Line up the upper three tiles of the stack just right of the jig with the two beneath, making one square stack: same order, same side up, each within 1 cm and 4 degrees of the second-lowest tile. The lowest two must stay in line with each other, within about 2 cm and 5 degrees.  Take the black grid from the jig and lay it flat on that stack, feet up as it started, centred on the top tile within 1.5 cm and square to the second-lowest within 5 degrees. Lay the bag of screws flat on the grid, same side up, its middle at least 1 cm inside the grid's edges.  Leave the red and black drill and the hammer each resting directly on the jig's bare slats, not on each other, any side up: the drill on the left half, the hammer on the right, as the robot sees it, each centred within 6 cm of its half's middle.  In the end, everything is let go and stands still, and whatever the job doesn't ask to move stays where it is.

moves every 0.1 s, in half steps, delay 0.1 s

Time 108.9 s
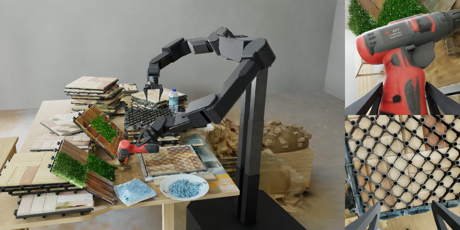C519 R472664777497594467400499506072e515587848 L457684647433551446515581557057e541621634

R518470548489510501500 L522506492
R519474538492508499500 L522506492
R518478529494506500500 L519506494
R513478519494504500500 L519506494
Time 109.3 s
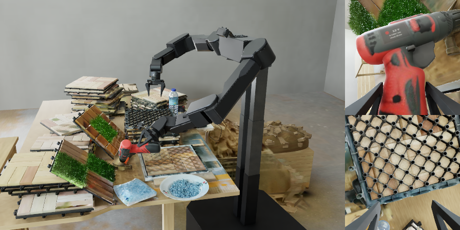C519 R474660787494592462401500514072e523581855 L458683647433551446515581557057e542621633

R513482517 L519506494
R510482514494502500500 L521508494
R509484511494504500500 L519508494
R510486514 L519508494
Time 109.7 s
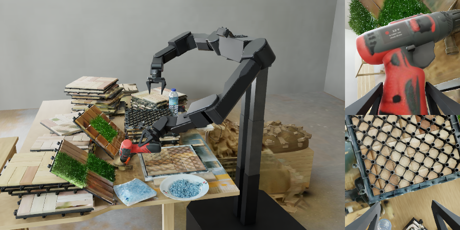C519 R475658790494591460401500516072e526578857 L459683647433551446515581557057e542621632

R509486510 L519508494
R509488503 L523508493
R507490498 L526508492
R508490496 L523508493
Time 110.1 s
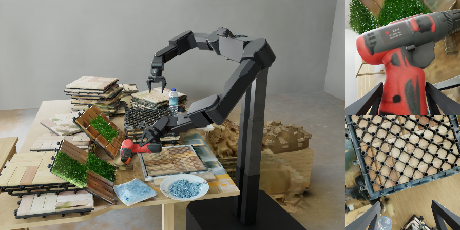C519 R476657792493591460401500517072e527577858 L460683647433551446515581557057e543621631

R508490496 L519508494
R508490496 L516508495
R505490497 L515508494
R504494499 L515508494
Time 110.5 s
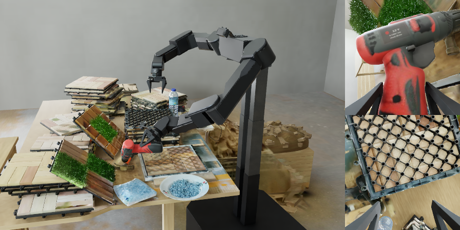C519 R476657792493591459401500517072e528577858 L461683647433551446515581557057e543621631

R503496499 L512508496
L509506497
L505504497
hold
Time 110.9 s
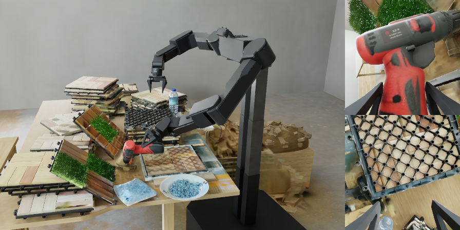C519 R477656792493591459401500516072e528577858 L463684646433551446516581556057e544621630

hold
hold
L500480500
L497458501
L498434506506496506490
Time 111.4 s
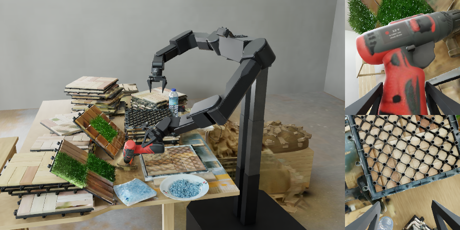C519 R477656792493591459401500516072e528577858 L464683646434552446518581556057e545620629

L497414509510492514490
L507434517518486521490
L517458525525480525490
L532490530529478520490
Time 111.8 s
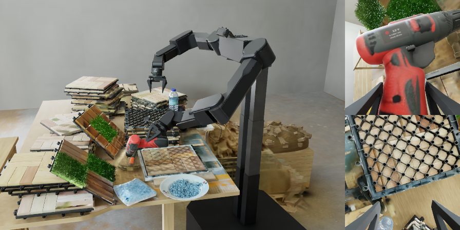C519 R477656792493591459401500516072e528577858 L468675646436551443506577563057e547619625

L548514533528478516490
L546512532526478517490
L535500533527478520490
L531494534528478522490
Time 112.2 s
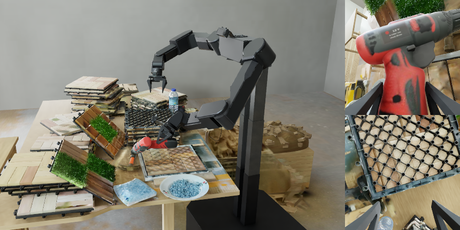C519 R477656792493591459401500516072e528577858 L480679649441555441486565574057e552627627

L534498537529480520490
L536506544530480518490
L535508548530480518490
L533510547529480520490e543564536
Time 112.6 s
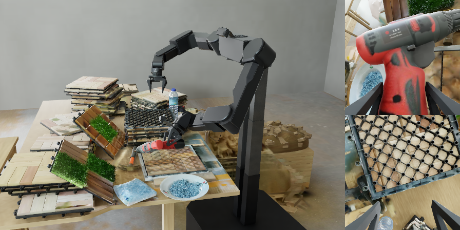C519 R477656792493591459401500516072e528577858 L490682651446558439464549579057e558634629

L533512545529480520490e556572540
L543520542532476519490
L542518539527478520490
L533508541527480522490e557560549
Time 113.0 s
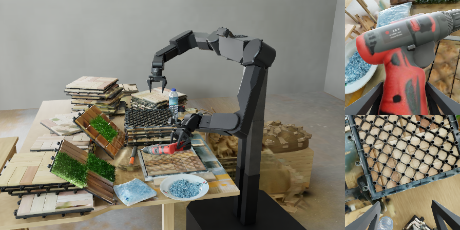C519 R477656792493591459401500516072e528577858 L501687656449562441446530578057e569646635

L532508542529478520490e569564557
L542516544533476520490
L539520541530478517490
L518500529519488513490e558540553
